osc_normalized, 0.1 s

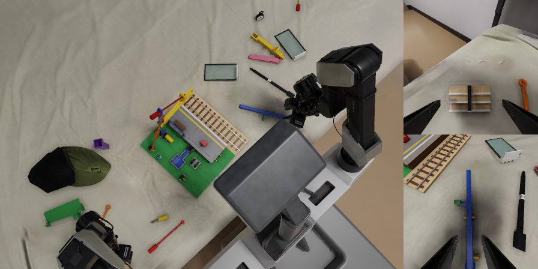R 216 -323 57, 29 17 -94, 53 -85 0, 33. L 242 457 57, -33 38 -87, 73 68 2, 94. Camera 207 104 1060, 15 -14 -98, -67 -74 0

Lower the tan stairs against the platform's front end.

[0.000, 0.000, 0.000, 0.000, 0.000, 0.000, 0.29, -0.005, 0.005, -0.007, -0.001, 0.004, 0.002, -0.99]
